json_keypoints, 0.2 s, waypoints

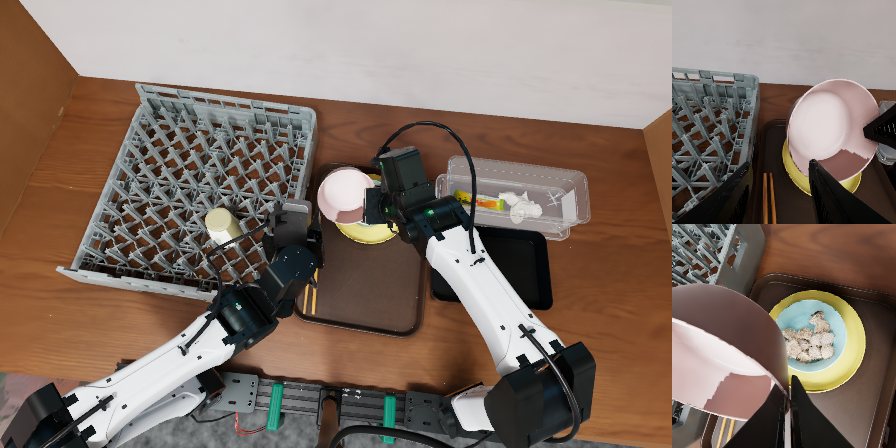R 380 -51 197, 50 29 -82, 24 -95 -19, 4. L 314 77 235, 93 -11 -34, -7 -99 11, 37. Camera 41 7 899, 37 2 -93, 10 -100 2
{"right": {"points": [320.9, -85.4, 294.8, 377.5, -39.4, 198.8, 383.3, -62.1, 194.3]}, "left": {"points": [202.0, 89.9, 276.3, 311.7, 48.2, 238.4, 316.1, 105.1, 231.8]}}

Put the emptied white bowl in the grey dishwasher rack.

{"right": {"points": [317.8, -74.8, 311.6, 373.5, -32.3, 213.7, 377.8, -51.5, 209.9]}, "left": {"points": [201.2, 90.0, 272.8, 311.4, 50.3, 234.4, 314.9, 106.4, 228.1]}}
